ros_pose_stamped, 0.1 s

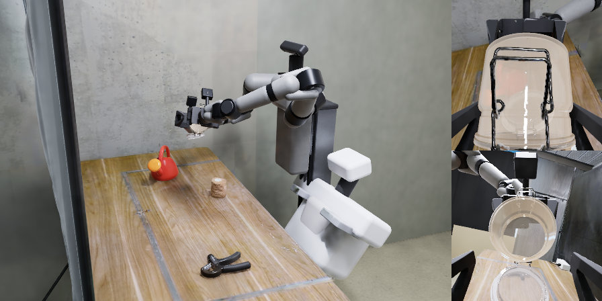R 404 -84 312, 4 93 37, 97 -13 21, 88. L 412 12 328, -2 -89 -45, -97 13 -20, 79. Camera 942 1686 845, -34 -88 -34, -93 36 0
right_pose: {position: {x: 0.4041, y: -0.0843, z: 0.3116}, orientation: {x: -0.359, y: -0.430, z: -0.659, w: 0.502}}
right_gripper: {position: 0.0882}
left_pose: {position: {x: 0.4123, y: 0.0122, z: 0.3282}, orientation: {x: 0.520, y: -0.675, z: 0.405, w: 0.330}}
left_gripper: {position: 0.0789}

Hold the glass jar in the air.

right_pose: {position: {x: 0.4041, y: -0.0843, z: 0.3116}, orientation: {x: -0.358, y: -0.430, z: -0.659, w: 0.502}}
right_gripper: {position: 0.0898}
left_pose: {position: {x: 0.4123, y: 0.0112, z: 0.3319}, orientation: {x: 0.515, y: -0.675, z: 0.411, w: 0.331}}
left_gripper: {position: 0.0386}
